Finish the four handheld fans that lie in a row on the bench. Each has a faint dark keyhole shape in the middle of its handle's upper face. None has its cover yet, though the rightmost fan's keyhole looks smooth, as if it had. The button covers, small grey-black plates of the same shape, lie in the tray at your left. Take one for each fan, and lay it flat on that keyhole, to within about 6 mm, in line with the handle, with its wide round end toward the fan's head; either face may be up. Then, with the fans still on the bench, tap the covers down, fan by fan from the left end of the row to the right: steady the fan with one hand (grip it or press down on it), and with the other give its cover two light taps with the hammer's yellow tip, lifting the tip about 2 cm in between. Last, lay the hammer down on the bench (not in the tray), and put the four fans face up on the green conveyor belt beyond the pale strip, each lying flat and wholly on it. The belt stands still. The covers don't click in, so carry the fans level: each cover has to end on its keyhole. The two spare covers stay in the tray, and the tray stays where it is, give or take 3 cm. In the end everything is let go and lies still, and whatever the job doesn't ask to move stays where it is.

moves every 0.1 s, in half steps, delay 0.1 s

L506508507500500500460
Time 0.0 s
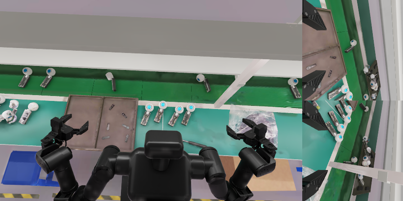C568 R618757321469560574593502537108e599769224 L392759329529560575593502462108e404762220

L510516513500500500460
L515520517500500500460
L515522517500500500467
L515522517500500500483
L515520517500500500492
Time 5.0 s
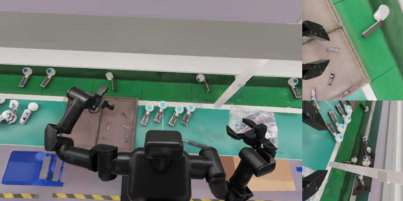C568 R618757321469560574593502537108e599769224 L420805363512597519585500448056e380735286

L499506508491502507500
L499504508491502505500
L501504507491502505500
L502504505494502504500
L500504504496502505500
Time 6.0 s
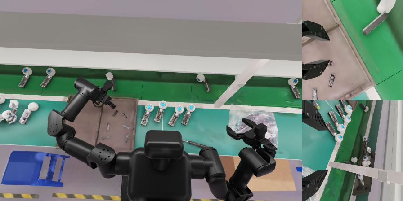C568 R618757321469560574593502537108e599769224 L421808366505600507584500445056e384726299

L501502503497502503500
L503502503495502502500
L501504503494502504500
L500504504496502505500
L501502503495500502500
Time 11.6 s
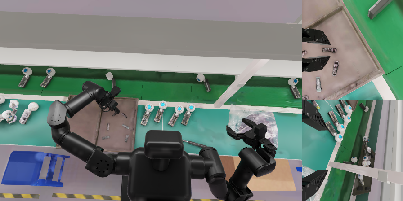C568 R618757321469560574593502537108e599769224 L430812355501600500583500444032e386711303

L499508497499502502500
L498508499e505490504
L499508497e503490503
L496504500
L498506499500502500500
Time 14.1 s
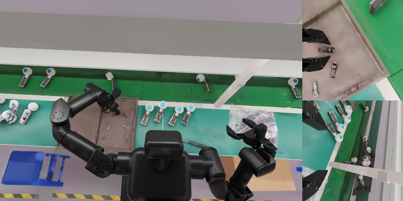C568 R618757321469560574593502537108e599769224 L430818355500600500582500442032e387711305

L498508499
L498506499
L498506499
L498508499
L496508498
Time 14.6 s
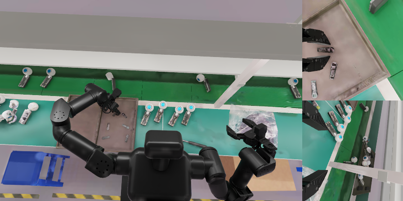C568 R618757321469560574593502537108e599769224 L430820355500600500582500442032e387711305

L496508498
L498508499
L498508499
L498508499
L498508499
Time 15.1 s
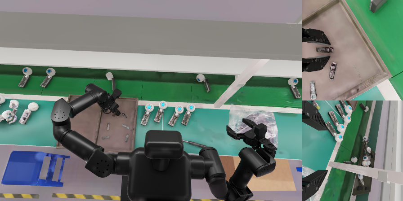C568 R618757321469560574593502537108e599769224 L430821355500600500582500442032e388712305

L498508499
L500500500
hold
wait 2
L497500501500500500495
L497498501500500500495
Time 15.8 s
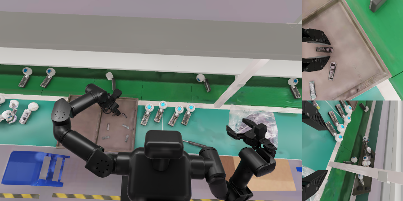C568 R618757321469560574593502537108e599769224 L431821355500600500582500442031e388712305

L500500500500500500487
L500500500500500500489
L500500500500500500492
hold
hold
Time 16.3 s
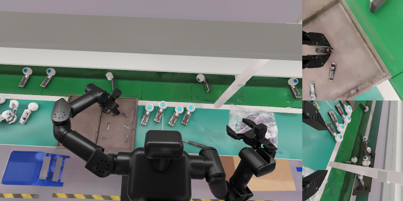C568 R618757321469560574593502537108e599769224 L430821355500600500582500442020e388712305

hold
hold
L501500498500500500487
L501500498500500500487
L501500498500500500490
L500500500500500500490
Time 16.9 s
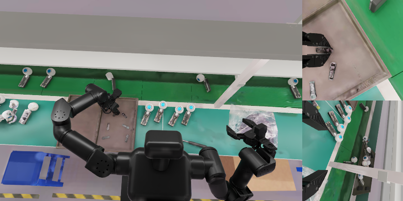C568 R618757321469560574593502537108e599769224 L431821355500600500581500442017e388711305

L500500500500500500490
L498500499
L500500500
L500500500
hold
L500486500
L500472500
L507456503499498497490
L517446505498498495490
L521458507
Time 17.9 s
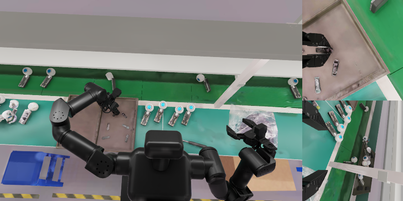C568 R618757321469560574593502537108e599769224 L432815353501600498582497443018e387710305

L526474506502500496490
L528484501
L528484501500500496490
L529484503
L529488503499498497490
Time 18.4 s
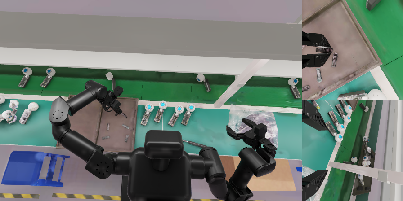C568 R618757321469560574593502537108e599769224 L438810353505600496582494443018e388708306

L532490502
L530492501499500497490
L529494499
L530494500500500496490
L524496499
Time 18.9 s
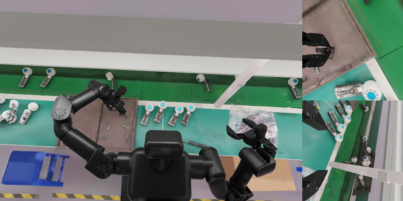C568 R618757321469560574593502537108e599769224 L445808352507600495583491444018e390707308

L525496497499498497490
L529496497
L529496497499500497490
L529496497
L529496497499500497490
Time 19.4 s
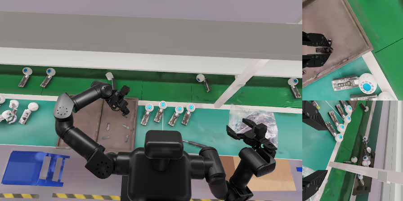C568 R618757321469560574593502537108e599769224 L452807351510599494583488445018e392706310

L525496497
L523496497499500497490
L528496496
L529496497497500497490
L532496496
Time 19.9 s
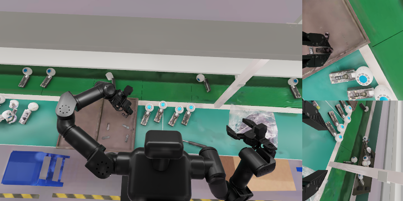C568 R618757321469560574593502537108e599769224 L458806350512599493583486446018e394706312

L531496498499498497490
L525496497e506510507
L523498497499500497490e506510507
L530494495
L531494498497500497490
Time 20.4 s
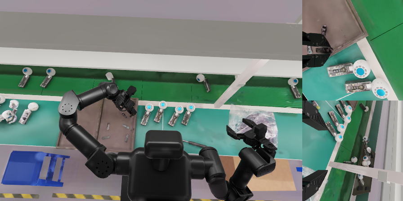C568 R618757321469560574593502537108e599769224 L466806349515598491583483447018e397707315

L531494498
L531494498500498496490
L524496499
L525496497499500497490
L529494497
